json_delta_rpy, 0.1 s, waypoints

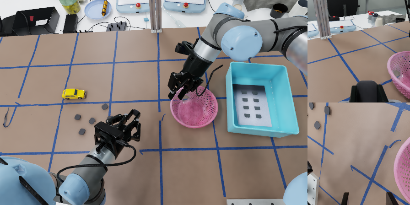R 469 -67 204, -41 46 -79, 22 -79 -58, 47. L 408 85 188, 83 -44 -35, -47 -88 2, 25. Camera 167 -10 806, 42 4 -91, -2 -100 -5

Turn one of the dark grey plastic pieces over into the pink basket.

{"right": {"position": {"x": 5.9, "y": 8.6, "z": -5.2}, "rotation": {"roll": 17.1, "pitch": 8.0, "yaw": 10.6}, "grip": 0.54}, "left": {"position": {"x": 2.0, "y": -30.0, "z": 0.4}, "rotation": {"roll": -5.1, "pitch": -10.7, "yaw": -0.1}, "grip": 0.00}}
